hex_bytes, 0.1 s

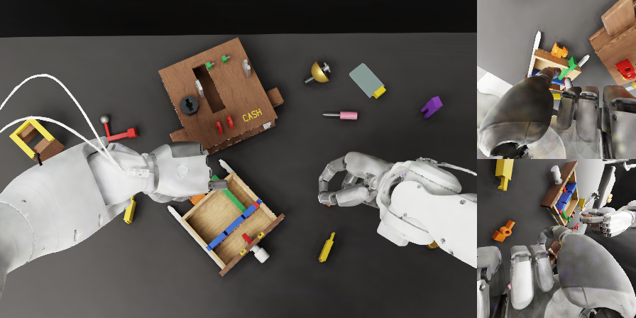R 143 947 162, -64 71 -28, -34 -59 -73, 0, tips -42 -88 187, -40 -93 187, -23 -75 100, -5 -78 94, 15 -85 83. L -65 948 170, 14 99 9, 92 -16 37, 19, tips -40 83 194, -39 109 193, -17 77 102, 2 78 96, 21 80 84. Camera 1026, 0 97 23, 100 0 0

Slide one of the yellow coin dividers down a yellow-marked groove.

800800800800800800FFF8008008008008008008008008008008008008008008007FC6767FA82D840978C7A800800800800800800800800800800800800800800800
